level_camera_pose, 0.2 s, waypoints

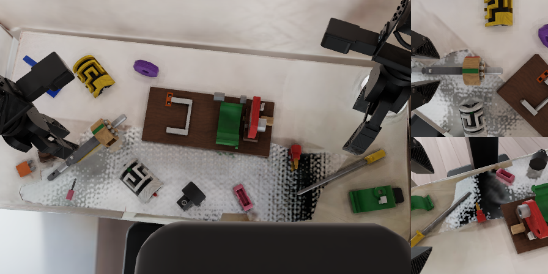R 264 725 163, -16 90 -41, 38 44 81, 101. L -266 774 154, 24 97 -4, 59 -18 -78, 34. Camera 855, 0 98 21, 100 0 0
R566681291484590459538544581101 L433693289524597496559482422034

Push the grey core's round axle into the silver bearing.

R566681291483590459538544581100 L434694288524597496559482422032
